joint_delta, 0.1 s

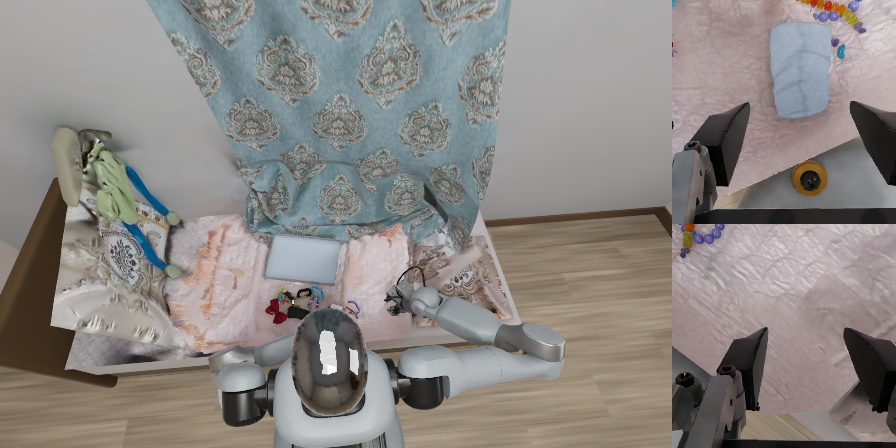R joints -31 11 -40 119 68 -41 7, 337 -265 107, 27 21 -94, 61 -79 0, 51. L joints 40 -67 43 -117 -95 39 -85, 286 -35 83, 32 -15 -93, -41 -91 1, 67. Camera -99 -12 1493, 53 -3 -85, -8 -100 -1

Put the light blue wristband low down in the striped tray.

R500500500500500500500499 L486486519518490485493498
